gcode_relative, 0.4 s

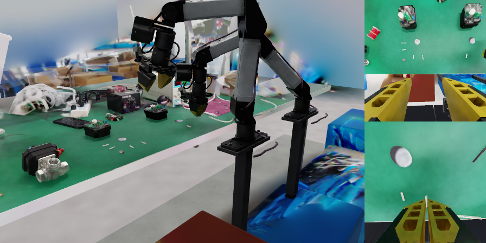R 289 143 41, 2 4 -100, -11 -99 -4, 2. L 233 433 209, 36 -1 -93, 1 -100 2, 57. Camera -520 1098 407, 65 -69 -30, -73 -68 0

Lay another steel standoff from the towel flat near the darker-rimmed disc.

T1 G91 G1 X-2.2 Y4.6 Z-12.1 A-0.7 B0.4 C6.5 S0.0
T2 G91 G1 X0.0 Y0.0 Z0.0 A0.0 B0.0 C0.0 S56.8
